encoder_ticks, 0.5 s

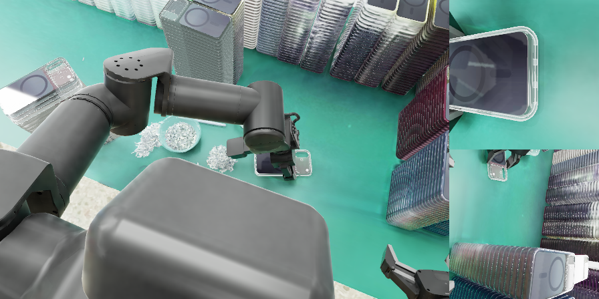R joints 54 -8 -41 -160 -23 48 31, 255 -322 209, 78 23 -58, 28 -96 0, 107. L joints -67 13 -93 -80 -112 -56 -4, 412 -65 8, 14 -35 -93, 93 37 0, 75. Camera 55 -17 854, 35 15 -92, 38 -92 0
2663,1957,1578,231,1789,2597,2406,107,1290,2197,994,1137,773,1406,2002,75

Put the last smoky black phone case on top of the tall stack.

2663,1957,1578,231,1789,2597,2406,107,1274,2256,1038,1020,850,1340,1925,62
